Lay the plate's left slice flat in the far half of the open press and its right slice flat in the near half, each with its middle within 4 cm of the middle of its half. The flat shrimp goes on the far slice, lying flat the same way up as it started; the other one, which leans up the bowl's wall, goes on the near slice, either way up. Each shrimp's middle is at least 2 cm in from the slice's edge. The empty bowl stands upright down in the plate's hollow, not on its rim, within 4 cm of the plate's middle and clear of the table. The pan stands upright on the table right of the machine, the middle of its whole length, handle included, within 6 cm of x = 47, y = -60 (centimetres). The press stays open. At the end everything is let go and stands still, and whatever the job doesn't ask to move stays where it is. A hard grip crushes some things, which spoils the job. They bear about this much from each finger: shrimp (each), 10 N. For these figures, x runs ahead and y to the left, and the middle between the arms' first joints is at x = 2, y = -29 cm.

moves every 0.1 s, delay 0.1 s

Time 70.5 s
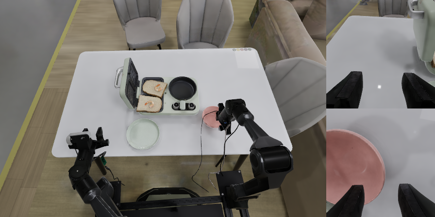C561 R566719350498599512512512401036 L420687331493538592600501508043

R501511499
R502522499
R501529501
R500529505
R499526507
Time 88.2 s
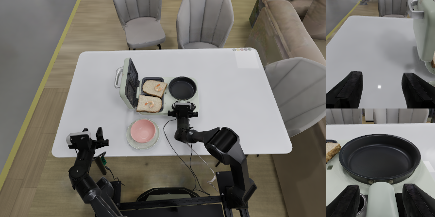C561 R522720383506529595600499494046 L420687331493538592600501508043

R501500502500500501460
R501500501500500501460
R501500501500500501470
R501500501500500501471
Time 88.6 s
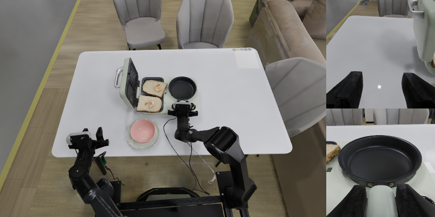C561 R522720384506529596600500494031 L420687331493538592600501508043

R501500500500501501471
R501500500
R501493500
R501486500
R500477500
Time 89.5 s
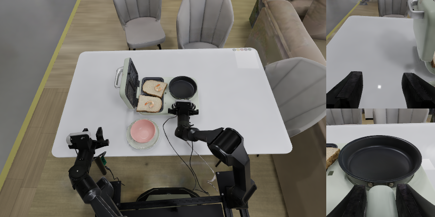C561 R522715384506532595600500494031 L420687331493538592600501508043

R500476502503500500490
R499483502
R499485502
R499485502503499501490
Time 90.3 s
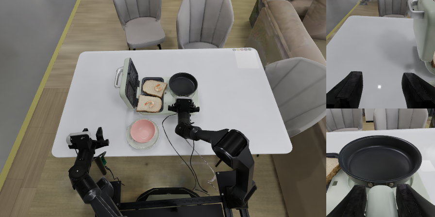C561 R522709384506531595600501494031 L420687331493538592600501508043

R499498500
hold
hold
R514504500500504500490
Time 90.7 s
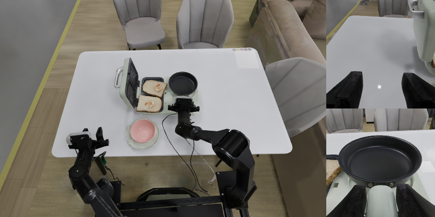C561 R522708384505530595600501494031 L420687331493538592600501508043

R528508500499508500490
R550510495498514500490
R567511490498518500490
R576510482498522501490
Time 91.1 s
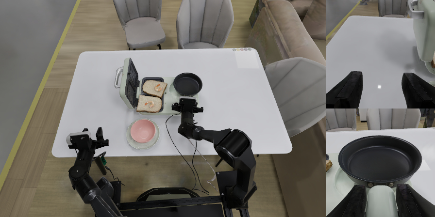C561 R530710384512531594599500487031 L420687331493538592600501508043

R578510476497523501490
R577513472497523501490
R576518470496523500490
R570524471495521499490
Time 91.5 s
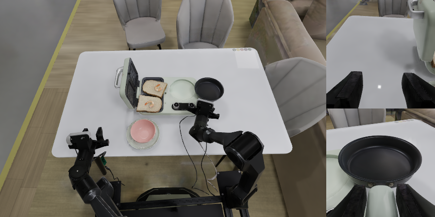C561 R554711377533533588594500465031 L420687331493538592600501508043

R564529473495519499490
R550534478495515499490
R539537482496512499490
R525538487497508498490
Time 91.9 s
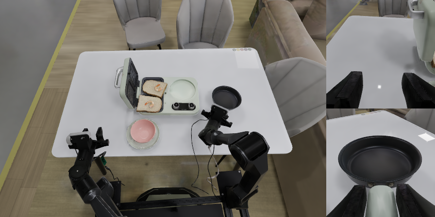C561 R572718370548537580586500449031 L420687331493538592600501508043

R516537489497505497490
R511532491498504497490
R510527491498504496490
R511524491498504496490
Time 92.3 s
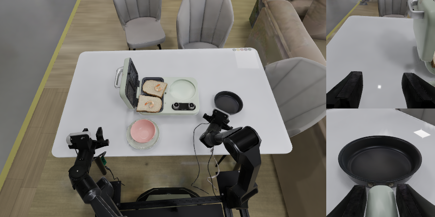C561 R575726368550538578584499446031 L420687331493538592600501508043

R511524490498504496490
R511526489497504497490
R511528488496504497490
R510526488496504498523
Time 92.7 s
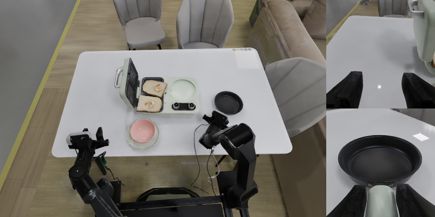C561 R576729369551535579584499446031 L420687331493538592600501508043

R510523487495504498523
R510519487495504498518
R510516488495504498500
R510516488495504498500
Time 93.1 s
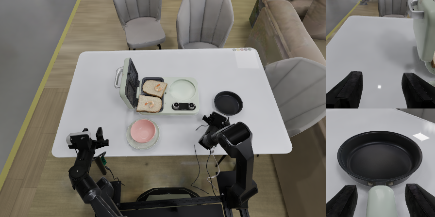C561 R576731369551535579584499446052 L420687331493538592600501508043

R510516488495503498500
R510513489496503498500
R507504491497503499500
R504496494498502500500
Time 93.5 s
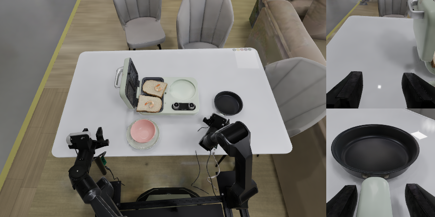C561 R577734367552537577584496445052 L420687331493538592600501508043

R499485496498501501500
R493477497498500503500
R486470496498498505500
R481466495498497506500
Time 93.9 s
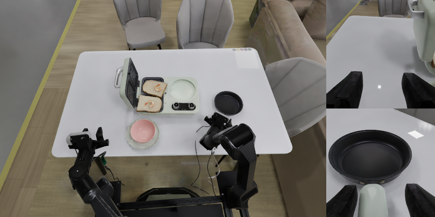C561 R577729366554537576582497443052 L420687331493538592600501508043

R484478497498497504500
R489490500497497503500
R492499502498497502500
R492501503498497502500
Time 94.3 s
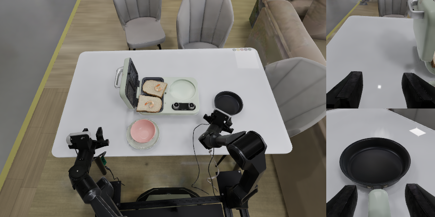C561 R575721364552539575582499443052 L420687331493538592600501508043

R493501503499497501500
R493501503499497501500
R493501503499497501500
R495500503
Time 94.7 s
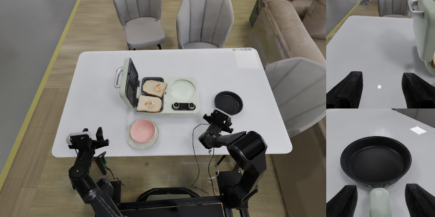C561 R574722364552541575583500444052 L420687331493538592600501508043

R497500502
R498499501
R498499501
hold
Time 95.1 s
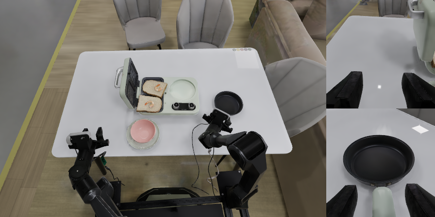C561 R573722365550541576583500445052 L420687331493538592600501508043

hold
hold
hold
hold
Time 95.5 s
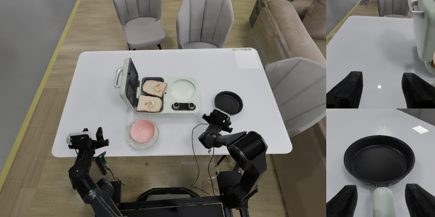C561 R573722365550541576583500445052 L420687331493538592600501508043

hold
hold
hold
hold
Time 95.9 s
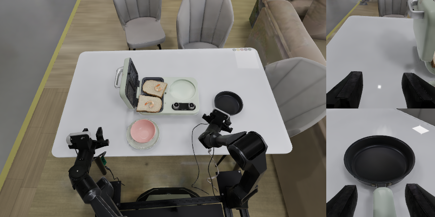C561 R573722365550541576583500445052 L420687331493538592600501508043

hold
hold
hold
hold
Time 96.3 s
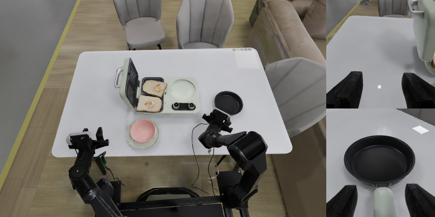C561 R573721365550541576583500445052 L420687331493538592600501508043

done
